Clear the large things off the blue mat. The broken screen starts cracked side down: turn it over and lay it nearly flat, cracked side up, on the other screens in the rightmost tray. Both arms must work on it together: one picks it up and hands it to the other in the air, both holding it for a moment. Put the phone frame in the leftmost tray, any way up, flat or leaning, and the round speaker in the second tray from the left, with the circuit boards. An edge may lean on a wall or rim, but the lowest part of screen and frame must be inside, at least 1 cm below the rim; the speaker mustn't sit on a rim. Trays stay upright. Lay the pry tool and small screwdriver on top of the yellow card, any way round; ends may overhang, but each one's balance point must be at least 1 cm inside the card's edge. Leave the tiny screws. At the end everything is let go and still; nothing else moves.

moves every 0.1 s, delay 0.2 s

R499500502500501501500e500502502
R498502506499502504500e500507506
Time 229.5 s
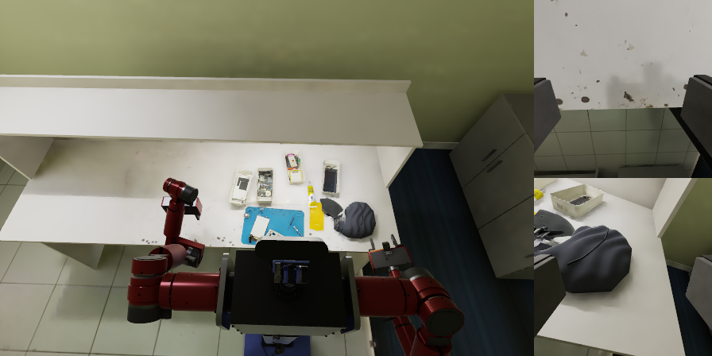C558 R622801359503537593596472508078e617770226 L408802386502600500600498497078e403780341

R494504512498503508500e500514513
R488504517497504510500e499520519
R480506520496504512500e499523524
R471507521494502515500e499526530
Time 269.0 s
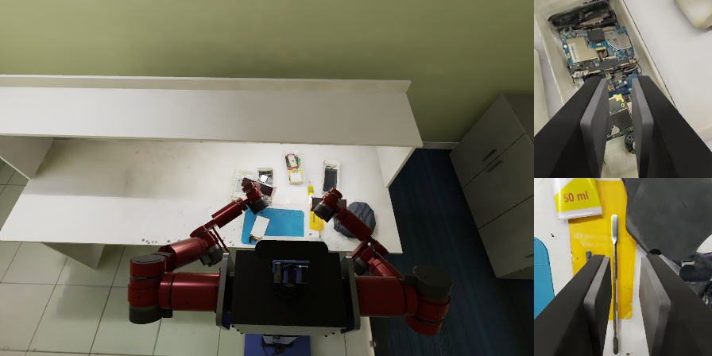C558 R566818400502598521600500492017e604775337 L494817435521583551592500462029e434767350

L502501494497494501500
L501502494497494501500
L501501494497495500500
L501501495497496500500
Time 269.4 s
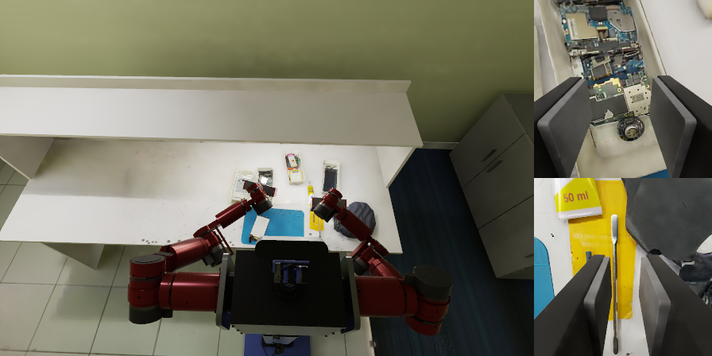C558 R566818400502598521600500492017e604775337 L494818432514587548596500472037e438766350

L500501496497496501500
L501501496498496500500
L501501496498496500500e499495505
L500501497498497501500e498494506
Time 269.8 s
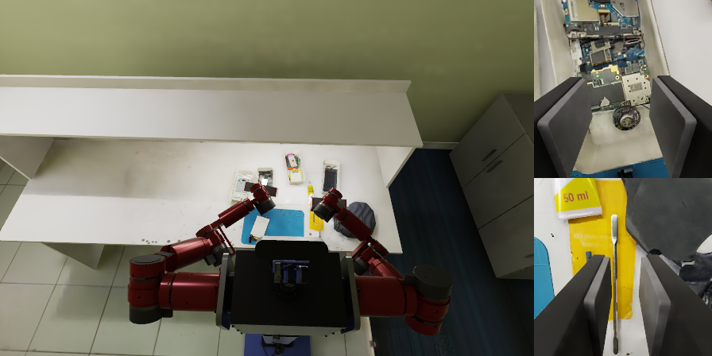C558 R566818400502598521600500492017e604775337 L495819430511589545598499478037e440764350

L498499500499498501500
L500501498499498500500
L500501497499497500500
L500501497
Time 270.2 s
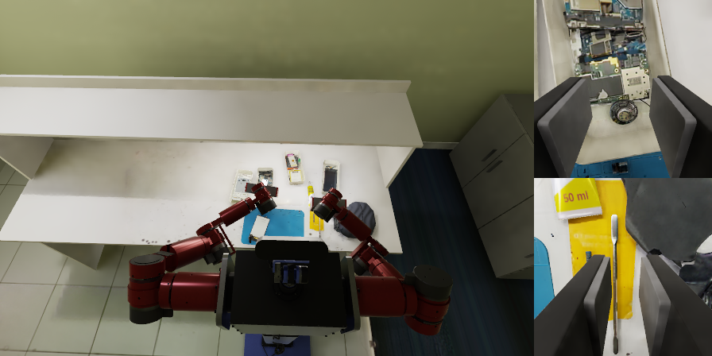C558 R566818400502598521600500492017e604775337 L495819429509590543598499482037e441762351

L500501498499498500500
L500501498498498500500e500494504
L501500498499498501500e499494505
L499500499500498501500
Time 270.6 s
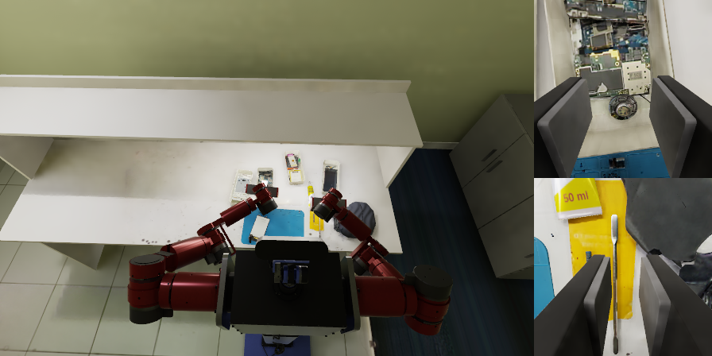C558 R566818400502598521600500492017e604775337 L495820427507591541599498486037e441762351

L499500499499498500500
L499501498498498500500
L500500498499498500500
L500500498499498500500
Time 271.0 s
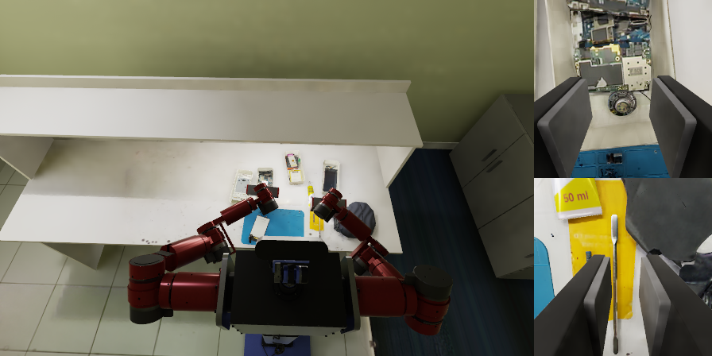C558 R566818400502598521600500492017e604775337 L494820427505591540599499489037e442760352

L500501498499498501500
hold
hold
hold
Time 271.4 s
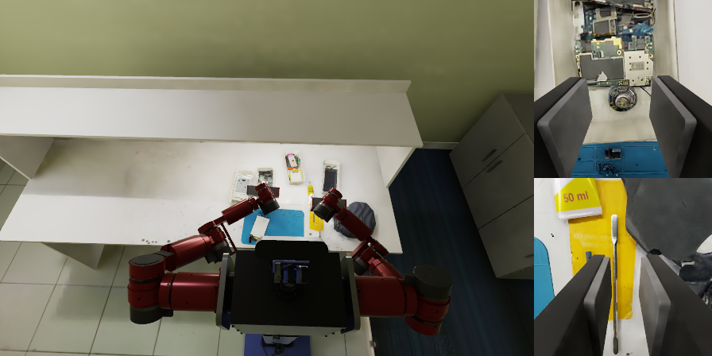C558 R566818400502598521600500492017e604775337 L494821426503592539600500491037e443759352

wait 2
L500502498496500499500
L500505496493500499500
L500504497493500499500
L500503497493500499500
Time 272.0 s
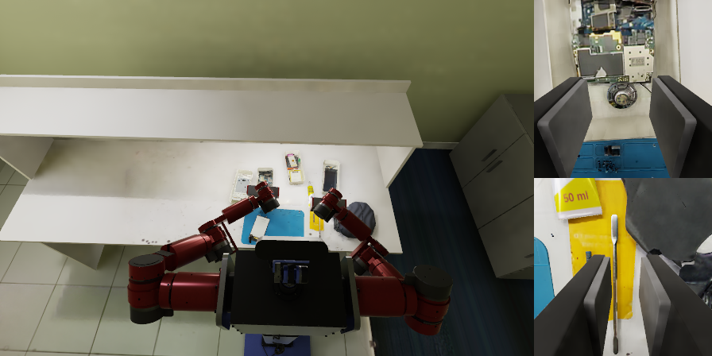C558 R566818400502598521600500492017e604775337 L494822425504594534600499491037e444757353

L500502498494500499500
L501501499496500499500
L501501500
L500502500
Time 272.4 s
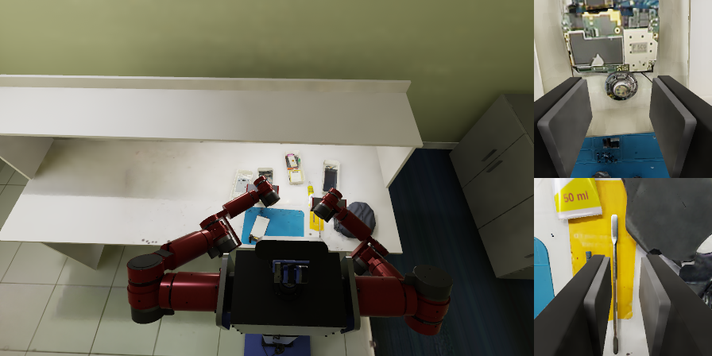C558 R566818400502598521600500492017e604775337 L494824424505597526600497492037e446751355

L500503500e496498504
L500504500e496497504
L497503502
L499502500
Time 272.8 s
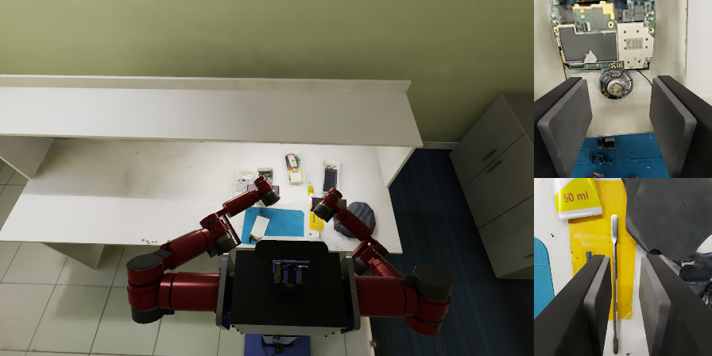C558 R566818400502598521600500492017e604775337 L494825424505597525600497491037e446749355

L500502500
L500503500
L500502500
L500502500
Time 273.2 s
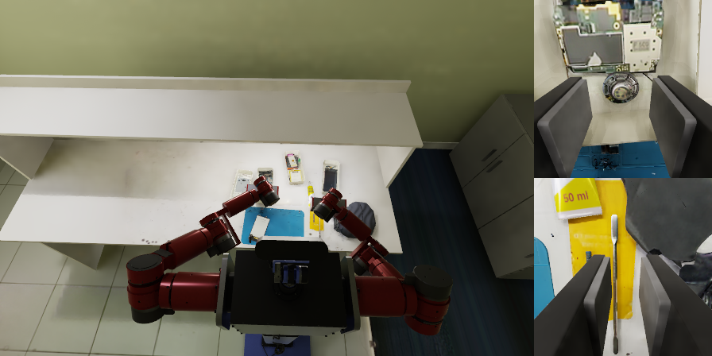C558 R566818400502598521600500492017e604775337 L494826424505597525600497492037e446749356

L500502499
L501503499
L500503500
L500502500
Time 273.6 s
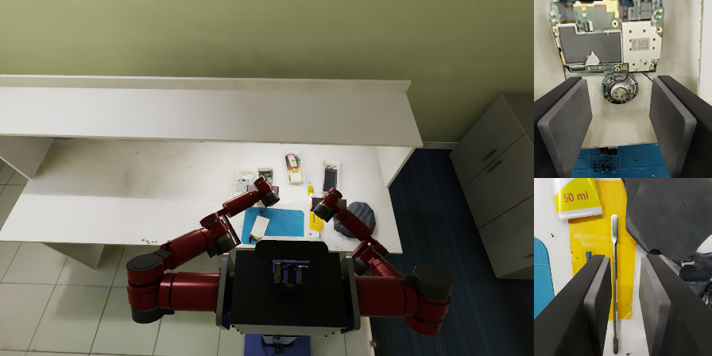C558 R566818400502598521600500492017e604775337 L494827424505597525600497492037e446749356

L500502500
hold
hold
hold
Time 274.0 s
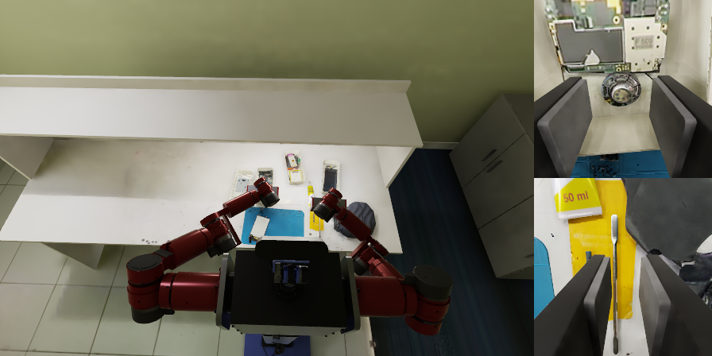C558 R566818400502598521600500492017e604775337 L494828424505597525600497492037e447748355

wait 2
L500501500500500500495
L500502500500500500495
L501503500
L501503500
hold
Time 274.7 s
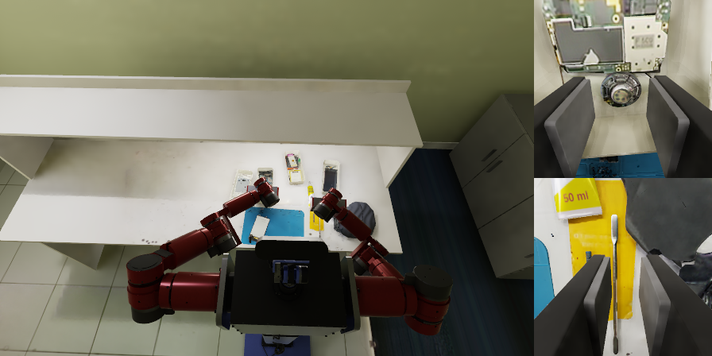C558 R566818400502598521600500492017e604775337 L494828424505597525600497492033e447748355

L500501500
L500502500
L500502500
L500503500
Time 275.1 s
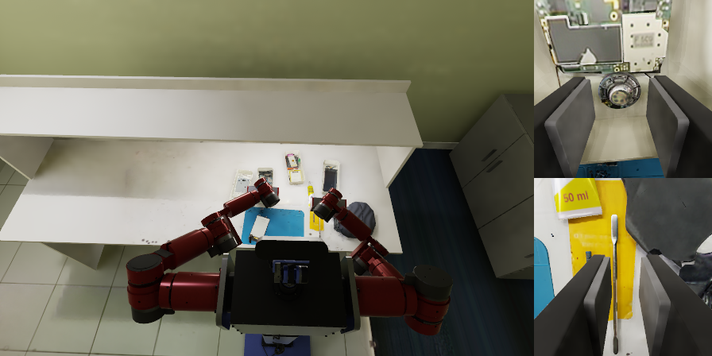C558 R566818400502598521600500492017e604775337 L494829424505597525600497492033e448747355

L500503500
L500502500
L500502500
L500503500
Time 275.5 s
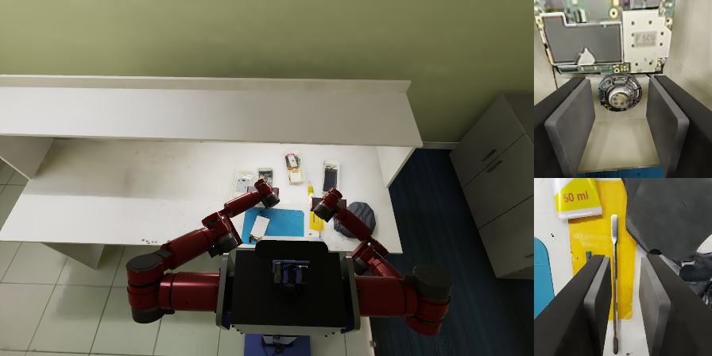C558 R566818400502598521600500492017e604775337 L494830424505597525600497492033e449746355

L500503500
hold
L500502500
L500502500
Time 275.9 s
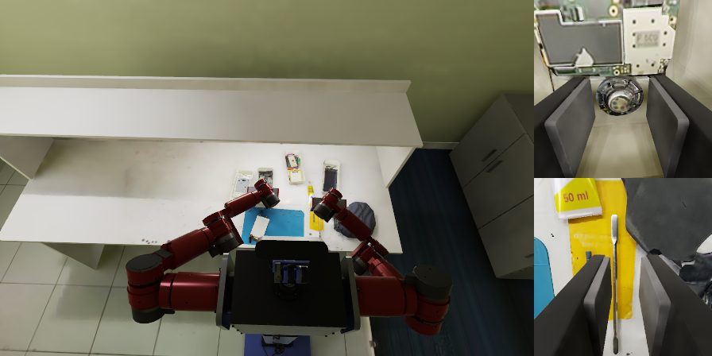C558 R566818400502598521600500492017e604775337 L494831424505597525600497492033e449745355

hold
hold
hold
hold
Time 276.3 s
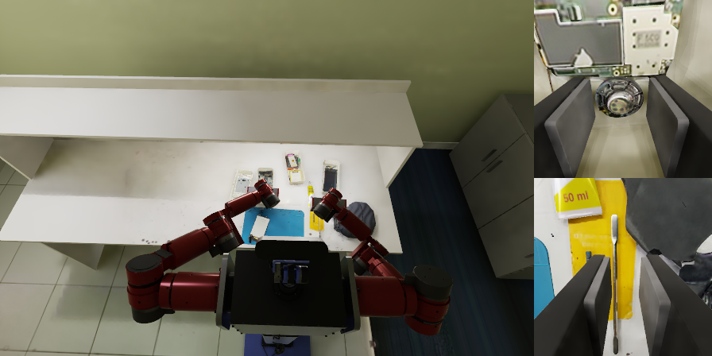C558 R566818400502598521600500492017e604775337 L494831424505597525600497492033e450745355

L500500500500500500485
L500500500500500500485
L500500500500500500493
L500500500500500500493
L500500500500500500492
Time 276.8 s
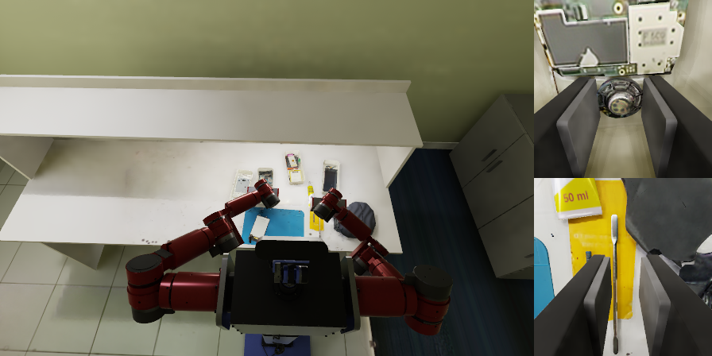C558 R566818400502598521600500492017e604775337 L494831424505597525600497492027e450745355

L500495499
L500490498
L499489499
L499488500
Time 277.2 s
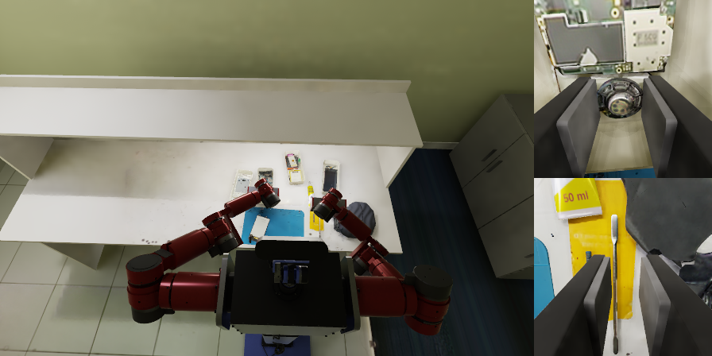C558 R566818400502598521600500492017e604775337 L495829423505597525600497491027e448747355

L499486503
L500485505
L500490504
L500497501
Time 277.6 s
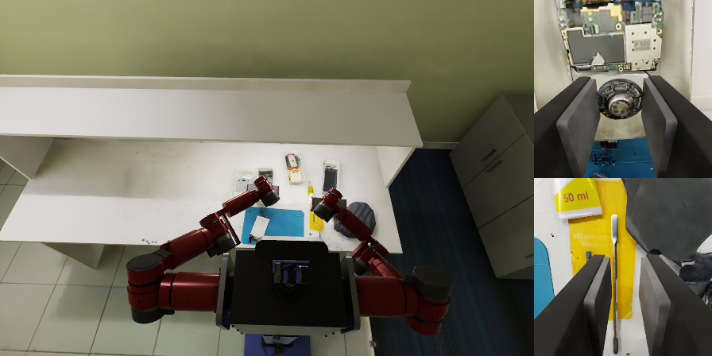C558 R566818400502598521600500492017e604775337 L494823424505597525600497492027e446749356

hold
hold
hold
hold
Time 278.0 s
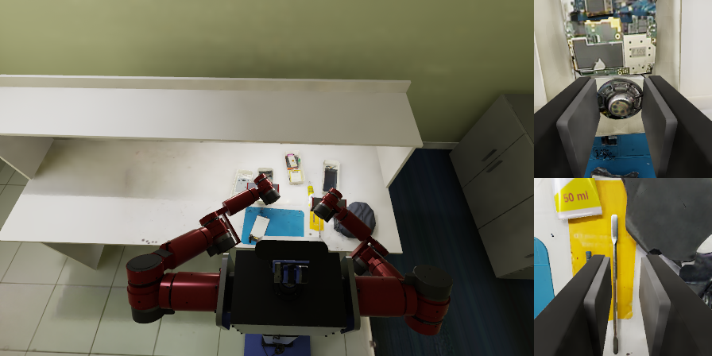C558 R566818400502598521600500492017e604775337 L495822424505597525600497491027e445750356

L499503506503504499490e496506500
L498508517509512498490e485521498
L496511522513516499490e479530495
L495509515510512500490e483524495
L496506504503505500490e491511497
L498502500
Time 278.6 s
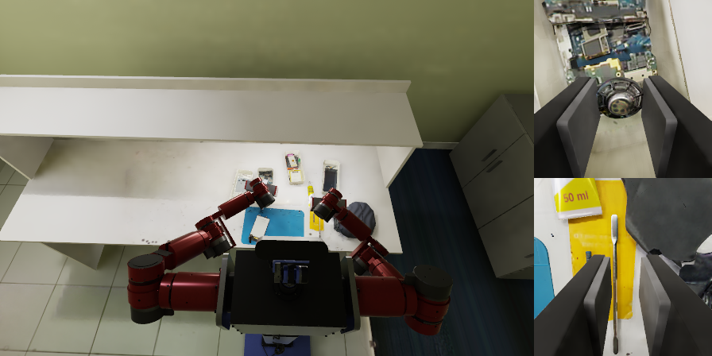C558 R566818400502598521600500492017e604775337 L494825432514591538596497472027e440756355

hold
hold
hold
L500500500501500500514
L500500500501500500514
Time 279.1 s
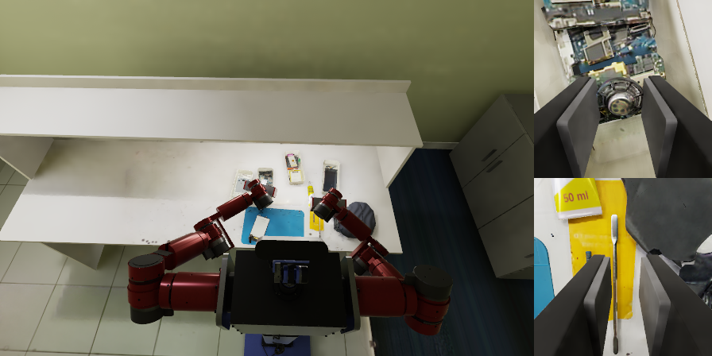C558 R566818400502598521600500492017e604775337 L494825432514591538596497471027e439758355

hold
hold
hold
hold
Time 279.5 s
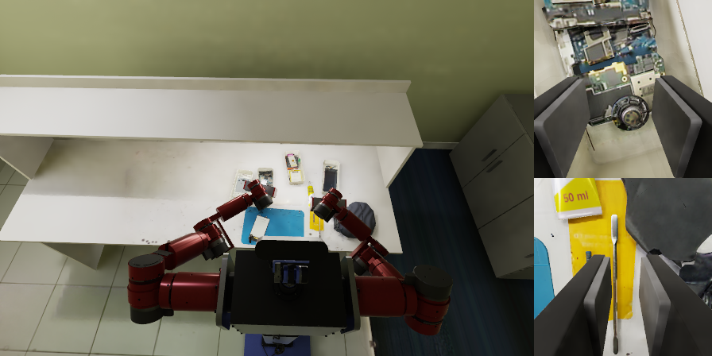C558 R566818400502598521600500492017e604775337 L494825432514591539596497471040e438758355

L500485500
L500470500
L500471492497501501500
L499476482493501502500
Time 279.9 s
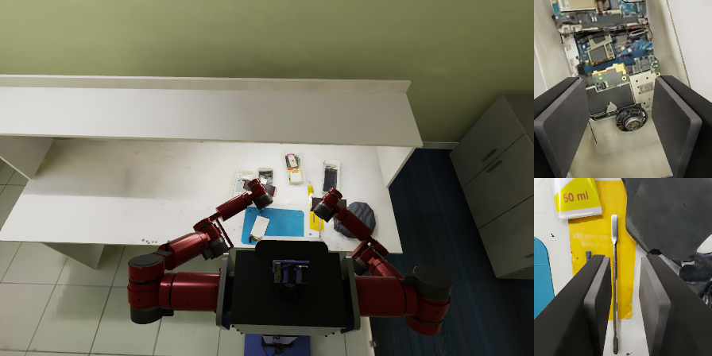C558 R566818400502598521600500492017e604775337 L494819432514591538596498471040e438758355

L499478479493501502500
L501477480493501502500
L501487489496500501500
L502495499
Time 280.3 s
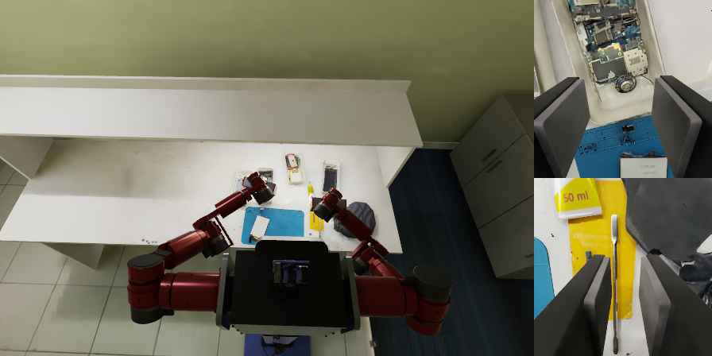C558 R566818400502598521600500492017e604775337 L492810423510596527596498471040e438756356

hold
hold
hold
L499515481495501502500e500509495
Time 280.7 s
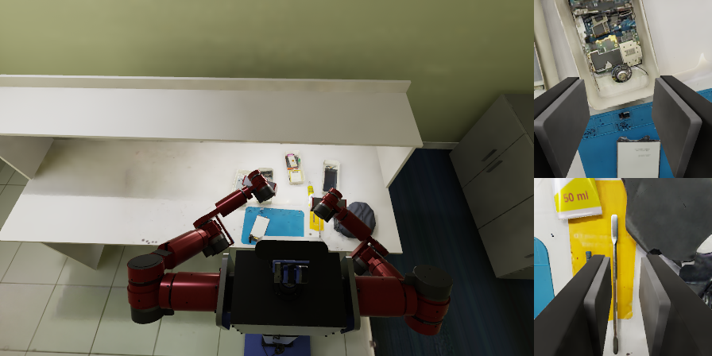C558 R566818400502598521600500492017e604775337 L493808422510596527596498471040e439757355

L497546438484502505500e499527485
L495562406477502508500e499540475
L494547422481502507500e500532478
L498520466492501502500e500514490
L500504494
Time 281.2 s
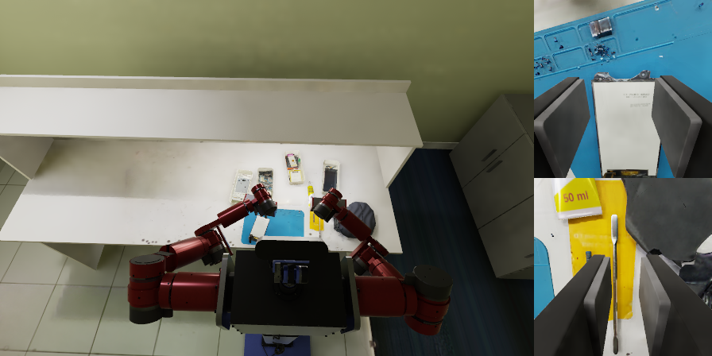C558 R566818400502598521600500492017e604775337 L490828392500600501595500468040e438765350

hold
hold
hold
L500501500500500500538
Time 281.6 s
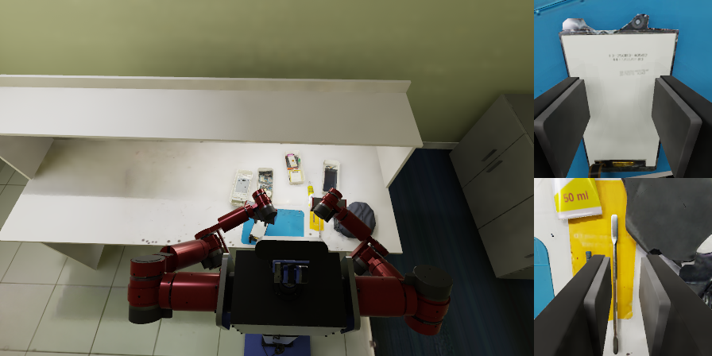C558 R566818400502598521600500492017e604775337 L490829391500600500595500468040e438768348

L500502500500500500538
L500502500500500500522
L500503500
hold
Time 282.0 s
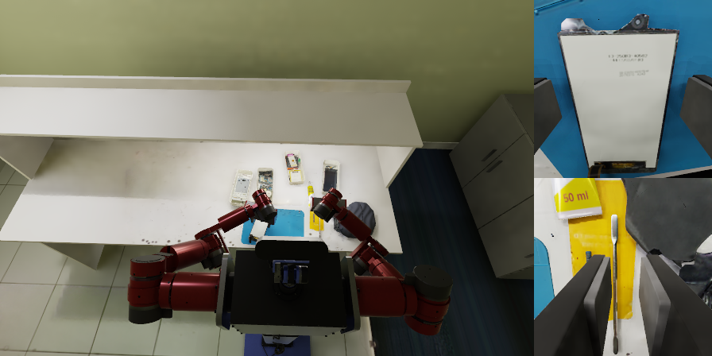C558 R566818400502598521600500492017e604775337 L490830391500600500595500468078e438768348

hold
L500502500
L500503500
L500502500e504502496
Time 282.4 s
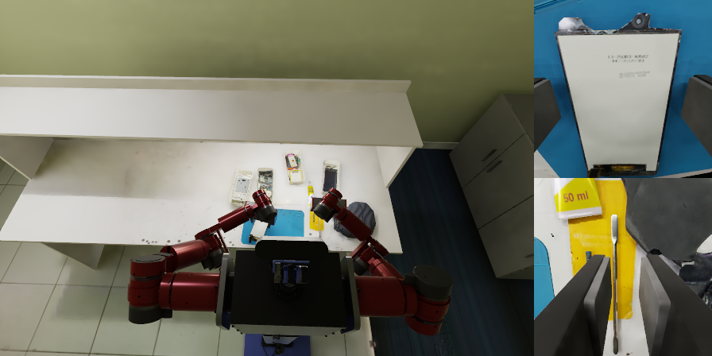C558 R566818400502598521600500492017e604775337 L490830391501600500595500468078e438768348

L500502500e504502496
L501503499
L500503500
L500502500
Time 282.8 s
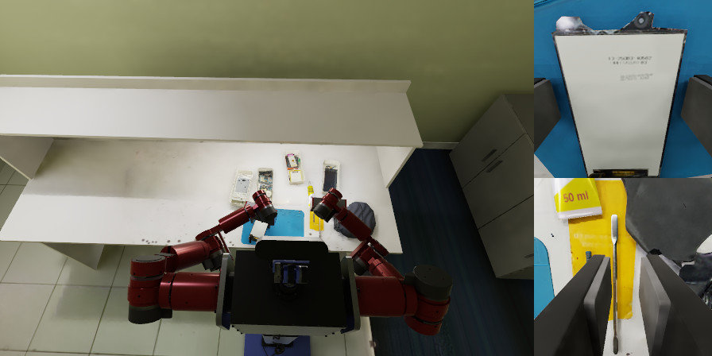C558 R566818400502598521600500492017e604775337 L490831391500600500595500468078e439769347

L500502500
hold
L500502500
hold
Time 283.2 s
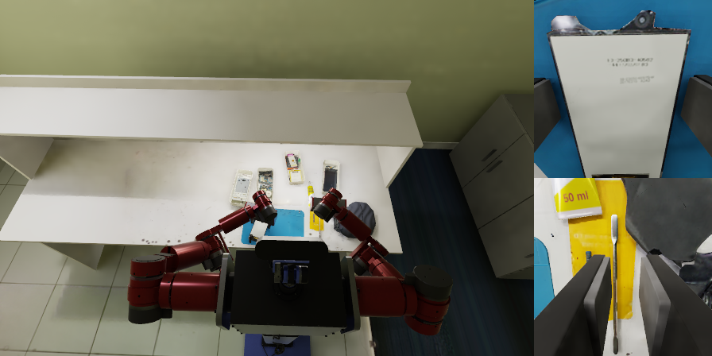C558 R566818400502598521600500492017e604775337 L490832391500600500595500468078e439769347

L500501499
L500502500
L500500500
L500500500
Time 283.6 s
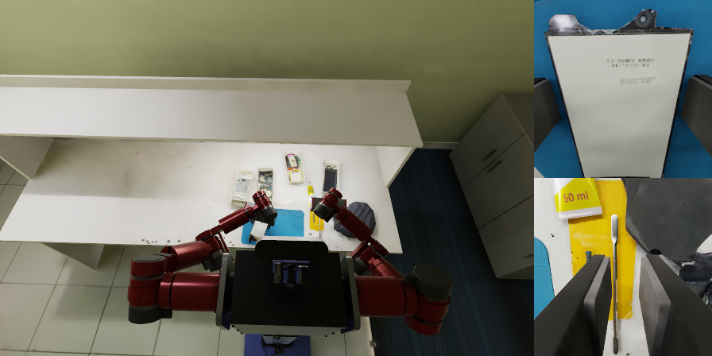C558 R566818400502598521600500492017e604775337 L490832391500600500595500469078e439769347

L500503500
L500500500
L500499500
L500498499
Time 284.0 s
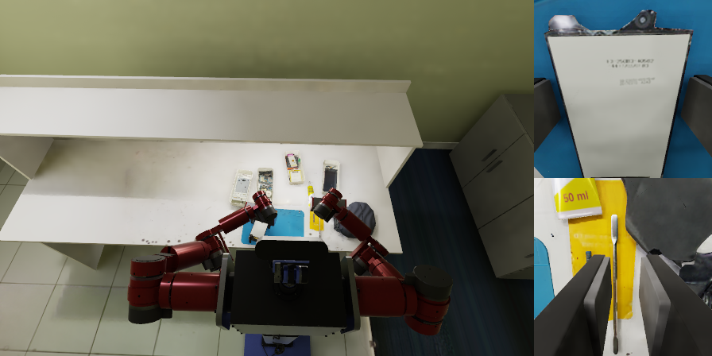C558 R566818400502598521600500492017e604775337 L490832391500600500595500468078e439769347

hold
hold
L500501500
L500502500
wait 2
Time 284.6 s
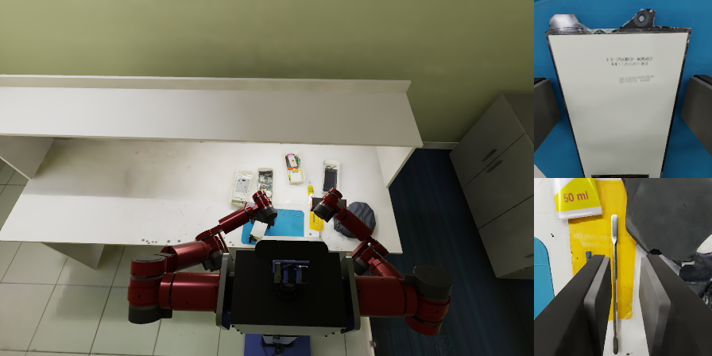C558 R566818400502598521600500492017e604775337 L490832391500600500595500468078e439769347

hold
hold
R500500500500500500540 L500500500500500500487
R500500500500500500540 L500500500500500500487
R500500500500500500540 L500500500500500500495
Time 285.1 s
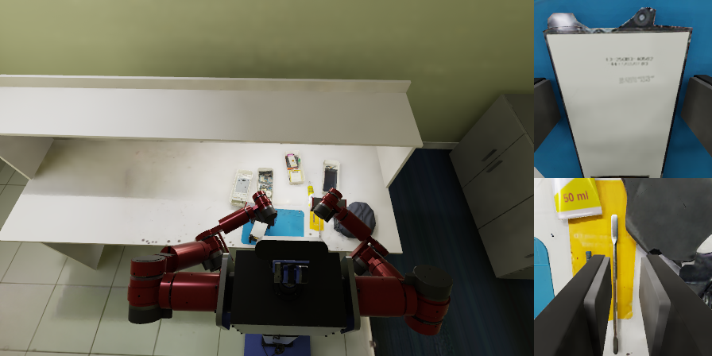C558 R566818400502598521600500492033e604775337 L490832391500600500595500468070e439769347

R500500500500500500525 L500500500500500500495
R500500500500500500509 L500500500500500500495
L500500500500500500506
hold
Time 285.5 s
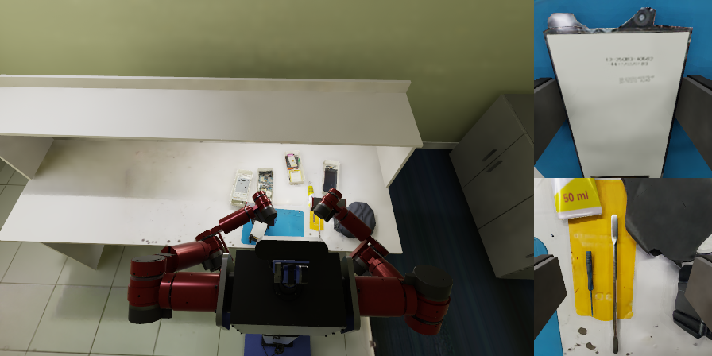C558 R566818400502598521600500492078e604775337 L490832391500600500595500468070e439769347

hold
hold
R496495501500502504500 L500499500505500499500
R492491502501503508500 L500498500509500497500
R490490502501503509500 L500499498509500496500
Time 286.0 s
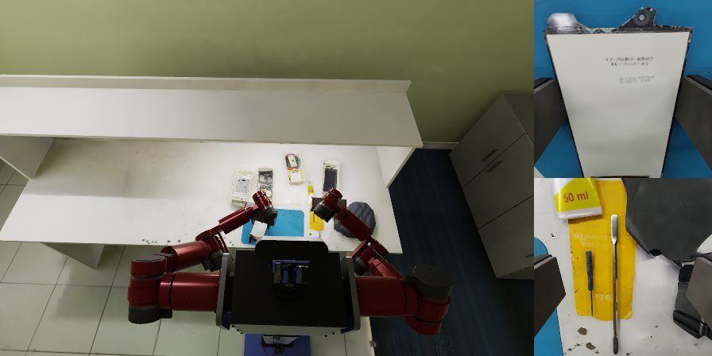C558 R565817400500598521600502491078e604775337 L490832391501600504595500468070e437771345

R493492501500502507500 L499501498507500498500
R493492501500502507500 L499500498507500498500e499517481
R491490502501503508500 L499499499509500497500e499520476
R491490502501503509500 L502500496509500496500
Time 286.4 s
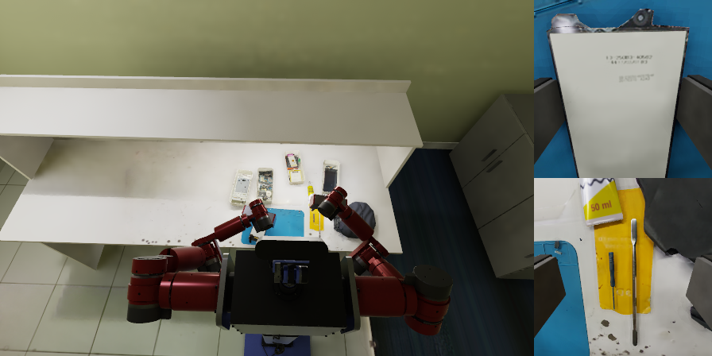C558 R562813401489597522598514487078e605775336 L489831391505598517595500468071e433778340

R492492501500502507500 L500501497507500498500
R493492501500503507500 L499501498507500498500
R491490501501503508500 L500499499509500497500e499516475
R490490501501503509500 L499500498509500497500e501517470
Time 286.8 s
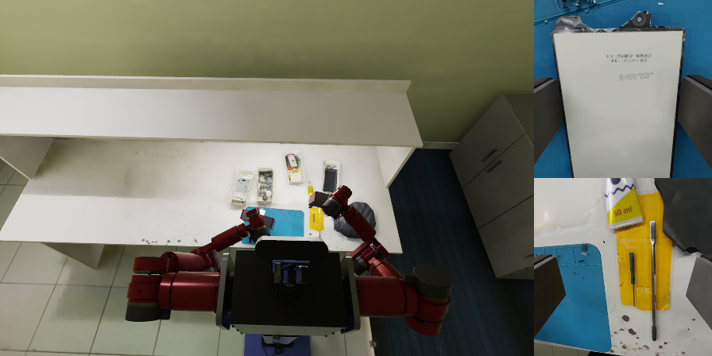C558 R558809402478595524595526483078e605776336 L490830391510595530595499468071e431785332

R492493501500502507500 L501501495506500497500
R495495500500502505500 L500496498
R495495501500502504500 L501490502500499498500e511500492
R495495501500501504500 L502486504500499497500e515500491
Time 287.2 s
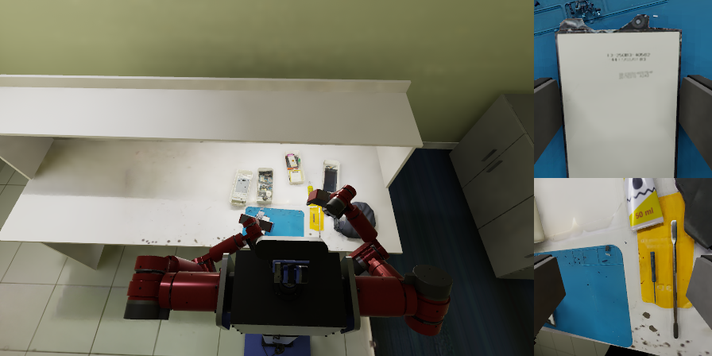C558 R555805402469592526591536480078e605777335 L489830390513591539595500468071e431789325

R495494501501502505500 L503487501499498497500
R495495501501502505500 L503486503
R495496500500501504500 L502486504500499498500
R496495500500501504500 L502486504e509497498
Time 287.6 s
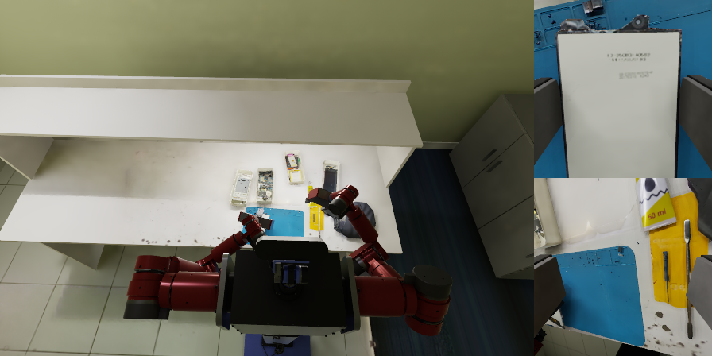C558 R552803403464589528588542479078e605778334 L490824392515591538595496470070e434789323

R490489501500503509500 L503480508500496492500e510498497
R485484502501505514500 L506474511499492484500
R483482503501505516500 L506472513499491483500
R484483502500505516500 L506472513499491484500
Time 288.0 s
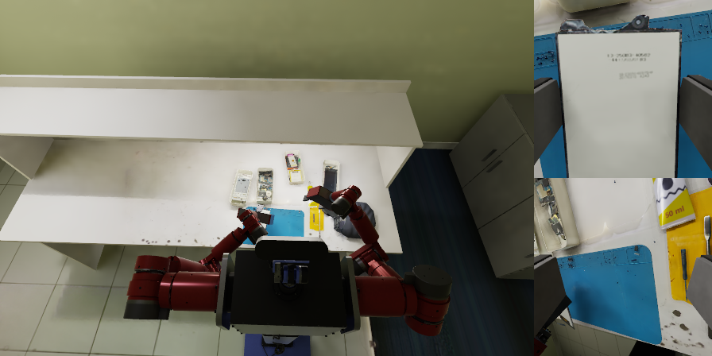C558 R548798404454583531580554476078e604779332 L491816395524589539596484476071e437787323

R484482502501506516500 L505472513499491483500
R483482502501505515500 L505472513499491483500e498497507
R483483502501505515500 L505472513499491484500e496497509
R484483502501505515500 L503472514499491485500
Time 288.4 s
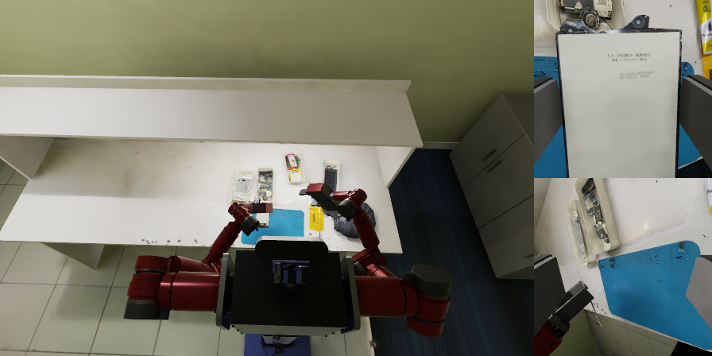C558 R541790405438569537563572472078e602783328 L494804400541581541591459490071e440786323

R484483501500505515500 L505472513499491484500
R483482502500505516500 L506471513499491483500
R483482502501505516500 L505472513499491483500e496498506
R483483501501505516500 L505471513499491484500e492499508
